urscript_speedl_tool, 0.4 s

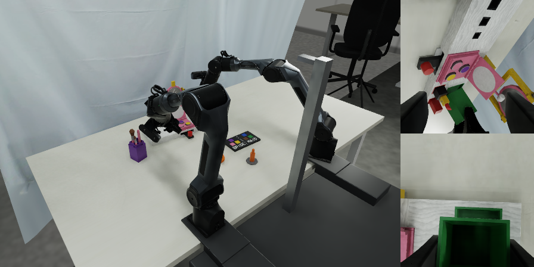R 7 615 1227, -29 92 26, 85 12 51, 48. L -133 555 944, 0 66 75, -74 -50 44, 60. Camera 722, 0 54 84, 100 0 0

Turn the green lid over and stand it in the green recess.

speedl(in_tool([0.001, -0.001, -0.002, 0.00, 0.00, 0.01]), a=5) # right
rq_move(164) # right
speedl(in_tool([0.000, 0.000, 0.000, 0.00, 0.00, 0.00]), a=5) # left
rq_move(99) # left
